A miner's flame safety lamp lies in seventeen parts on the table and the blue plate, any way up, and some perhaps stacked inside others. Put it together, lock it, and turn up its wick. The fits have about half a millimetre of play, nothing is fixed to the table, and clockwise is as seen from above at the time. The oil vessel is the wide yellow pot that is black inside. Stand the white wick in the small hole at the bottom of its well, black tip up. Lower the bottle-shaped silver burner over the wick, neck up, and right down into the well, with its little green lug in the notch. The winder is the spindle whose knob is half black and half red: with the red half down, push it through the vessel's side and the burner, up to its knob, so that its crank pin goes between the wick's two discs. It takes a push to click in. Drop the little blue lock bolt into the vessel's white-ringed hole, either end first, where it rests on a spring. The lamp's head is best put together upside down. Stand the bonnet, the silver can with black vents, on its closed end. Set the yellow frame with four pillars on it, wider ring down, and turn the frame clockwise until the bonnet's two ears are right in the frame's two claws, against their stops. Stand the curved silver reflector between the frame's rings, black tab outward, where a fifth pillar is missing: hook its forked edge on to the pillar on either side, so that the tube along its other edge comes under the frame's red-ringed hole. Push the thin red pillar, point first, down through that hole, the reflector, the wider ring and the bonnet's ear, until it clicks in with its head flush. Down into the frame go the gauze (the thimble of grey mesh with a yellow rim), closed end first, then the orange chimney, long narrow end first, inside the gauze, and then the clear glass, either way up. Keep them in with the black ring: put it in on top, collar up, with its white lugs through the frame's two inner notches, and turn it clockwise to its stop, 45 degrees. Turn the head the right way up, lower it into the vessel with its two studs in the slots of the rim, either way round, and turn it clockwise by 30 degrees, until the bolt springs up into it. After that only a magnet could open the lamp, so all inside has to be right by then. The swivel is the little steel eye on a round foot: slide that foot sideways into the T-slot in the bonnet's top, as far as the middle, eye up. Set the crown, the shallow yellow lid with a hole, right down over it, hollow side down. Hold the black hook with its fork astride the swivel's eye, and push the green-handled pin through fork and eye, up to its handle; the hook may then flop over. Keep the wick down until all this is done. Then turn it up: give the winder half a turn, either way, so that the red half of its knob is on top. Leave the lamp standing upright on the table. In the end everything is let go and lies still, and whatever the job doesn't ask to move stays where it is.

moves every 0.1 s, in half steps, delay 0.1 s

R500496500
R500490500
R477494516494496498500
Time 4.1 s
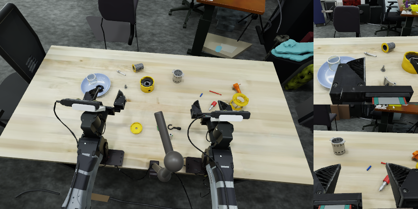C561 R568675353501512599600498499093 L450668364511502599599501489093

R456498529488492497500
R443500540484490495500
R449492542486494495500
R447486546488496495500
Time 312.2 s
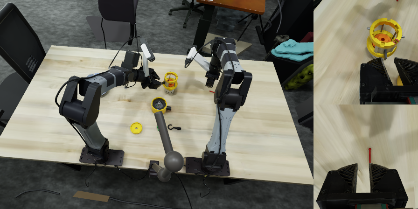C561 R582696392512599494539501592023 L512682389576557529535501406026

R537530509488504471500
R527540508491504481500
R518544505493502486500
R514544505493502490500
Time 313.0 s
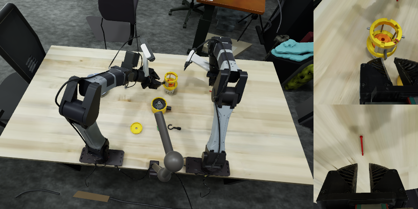C561 R590697394528595491539497592023 L512682389576557529535501406026

R501548492488502497500
R500544494490502499500
R498542494490502499500
R498540494490502499500
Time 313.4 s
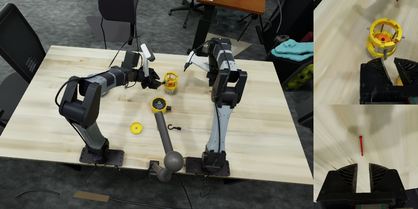C561 R590698393530595490539497592023 L512682389576557529535501406026

R498540494490502499500
R498534496492502499500
R498520498
R500506500
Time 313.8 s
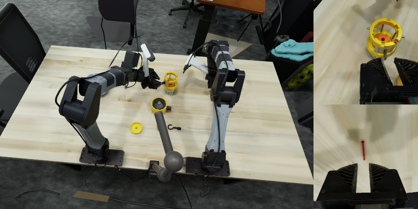C561 R590702393530594486540501592023 L512682389576557529535501406026

hold
hold
hold
R508486499504500500500
R516468501508502499500
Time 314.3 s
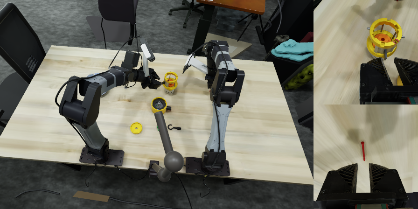C561 R590703393530594486540501591023 L512682389576557529535501406026

R518486501508498499500
R518504503508494501500
R516516497504494502500
R516508493502496502500
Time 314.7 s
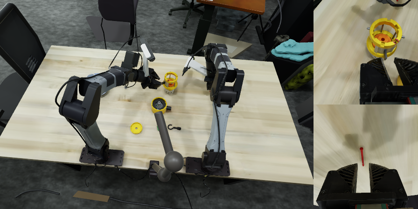C561 R590708393530594487539500592023 L512682389576557529535501406026

R516500497502498502500
R514496499
R514498499502498502500
R514498497
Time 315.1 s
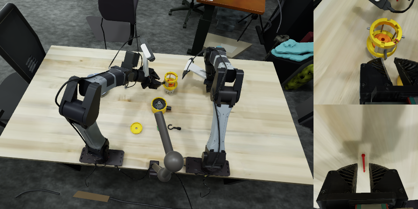C561 R590712392530594486538501592023 L512682389576557529535501406026

R514498497
R514500499
R514502499
R514504499
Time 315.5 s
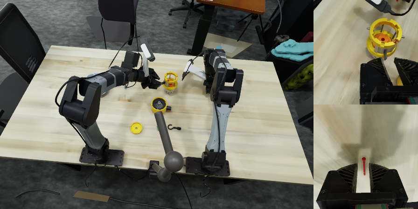C561 R590714392530594487537501593023 L512682389576557529535501406026

R514502499
R514502497
R514502497
R514502497
